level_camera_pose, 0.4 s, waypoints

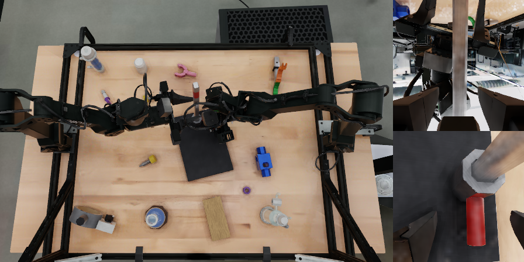R 33 912 246, -54 84 9, -24 -26 93, 66. L -11 767 235, 96 16 25, -25 1 97, 49. Camera 949, -1 98 21, 100 1 0
R508728312446584509476474593066 L497692309596516525475501597049

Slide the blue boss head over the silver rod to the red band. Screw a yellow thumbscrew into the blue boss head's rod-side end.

R517720309450586504471478593066 L485692308595520525474499597050
